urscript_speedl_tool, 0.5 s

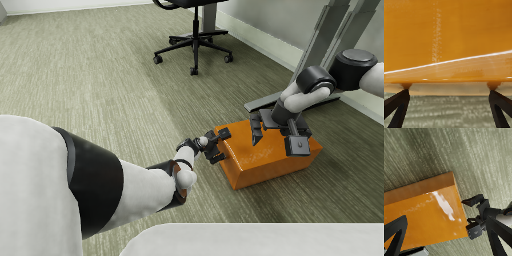R 223 391 343, -2 100 1, -100 -2 0, 89. L 136 665 538, 65 68 34, 30 17 -94, 89. Base. Camera 776, 1 70 71, 100 -2 0

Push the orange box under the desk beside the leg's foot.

speedl(in_tool([0.000, 0.000, 0.000, 0.00, 0.00, 0.00]), a=5) # right
rq_move(2) # right
speedl(in_tool([0.000, 0.000, 0.000, 0.00, 0.00, 0.00]), a=5) # left
rq_move(3) # left
set_base([0.005, -0.049, 0.014])
